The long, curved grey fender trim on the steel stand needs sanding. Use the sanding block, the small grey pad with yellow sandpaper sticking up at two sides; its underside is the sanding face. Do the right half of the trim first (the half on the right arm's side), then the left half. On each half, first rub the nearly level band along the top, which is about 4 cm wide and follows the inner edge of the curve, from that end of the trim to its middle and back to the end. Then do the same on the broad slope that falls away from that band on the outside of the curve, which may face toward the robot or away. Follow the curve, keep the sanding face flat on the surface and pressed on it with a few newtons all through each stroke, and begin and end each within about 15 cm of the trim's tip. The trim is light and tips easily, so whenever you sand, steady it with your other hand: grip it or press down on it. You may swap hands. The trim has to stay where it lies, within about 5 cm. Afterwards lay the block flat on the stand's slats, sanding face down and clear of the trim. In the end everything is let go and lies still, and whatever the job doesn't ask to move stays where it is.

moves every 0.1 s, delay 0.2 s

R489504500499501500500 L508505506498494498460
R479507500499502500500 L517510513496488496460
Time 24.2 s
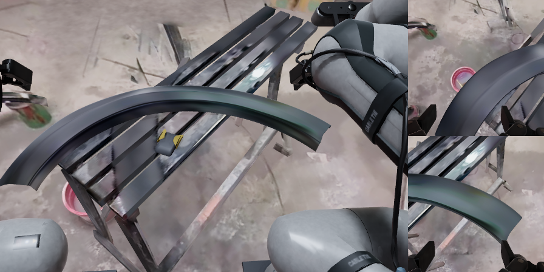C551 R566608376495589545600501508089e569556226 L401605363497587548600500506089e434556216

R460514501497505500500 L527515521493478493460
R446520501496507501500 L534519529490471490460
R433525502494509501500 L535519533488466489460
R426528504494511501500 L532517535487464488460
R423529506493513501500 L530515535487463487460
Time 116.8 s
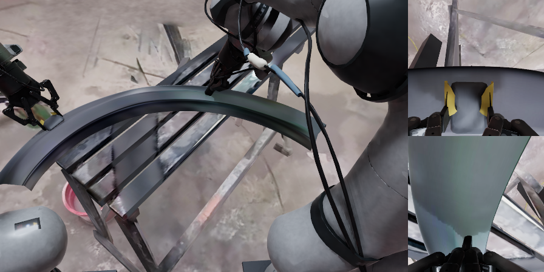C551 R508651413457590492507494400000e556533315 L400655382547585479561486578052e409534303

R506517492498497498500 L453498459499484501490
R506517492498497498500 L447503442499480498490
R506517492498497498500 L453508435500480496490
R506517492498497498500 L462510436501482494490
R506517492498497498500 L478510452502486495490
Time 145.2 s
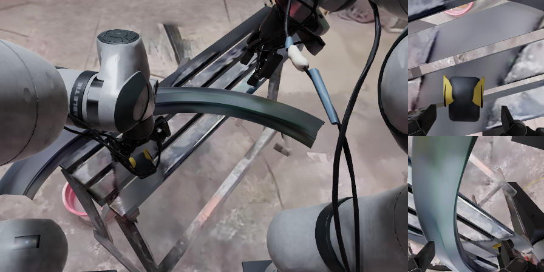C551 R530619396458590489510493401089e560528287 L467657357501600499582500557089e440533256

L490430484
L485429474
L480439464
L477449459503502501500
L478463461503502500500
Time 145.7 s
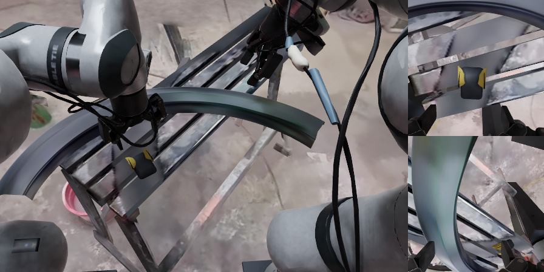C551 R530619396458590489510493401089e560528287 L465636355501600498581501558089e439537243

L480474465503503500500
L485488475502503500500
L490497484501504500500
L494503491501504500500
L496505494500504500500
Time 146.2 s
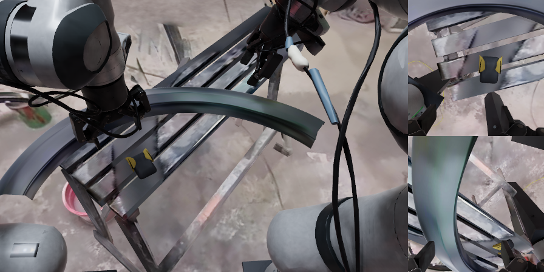C551 R530619396458590489510493401089e560528287 L459622344501600500580500559089e437547227

L497505495500504500500
L498504496500504500500
L498503496
L499502497
hold
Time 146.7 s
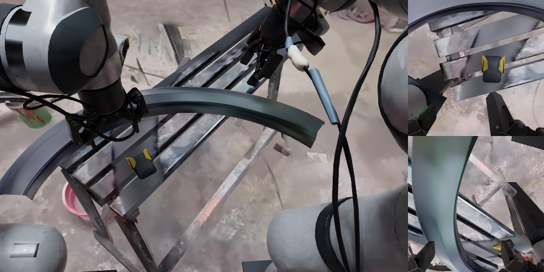C551 R530619396458590489510493401089e560528287 L458623342500600500582500558089e437548225

hold
hold
L502500500
L502500501
L502500501
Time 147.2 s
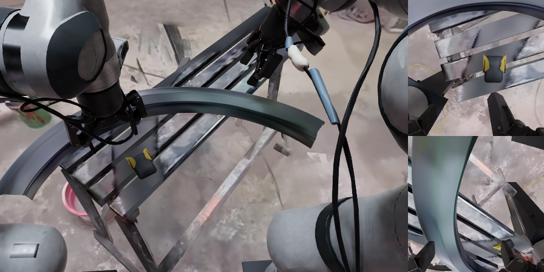C551 R530619396458590489510493401089e560528287 L457623342500600501583500556089e437549224

L502500501
L502500501
L502500501
hold
hold
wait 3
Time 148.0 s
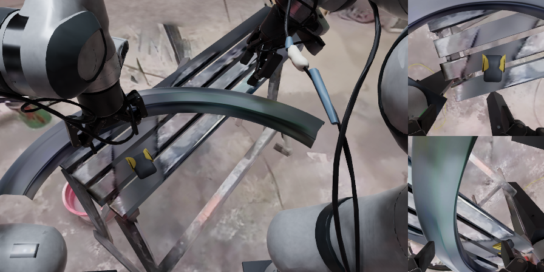C551 R530619396458590489510493401089e560528287 L458623342500600500583499556089e436549224

hold
hold
hold
hold
hold
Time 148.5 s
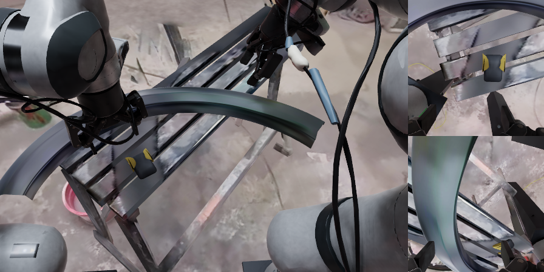C551 R530619396458590489510493401089e560528287 L458624342500600500583500556089e436549224

hold
hold
hold
hold
hold
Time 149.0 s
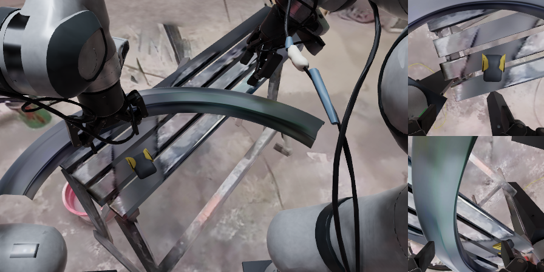C551 R530619396458590489510493401089e560528287 L458623342501600500583500556089e436549224

done
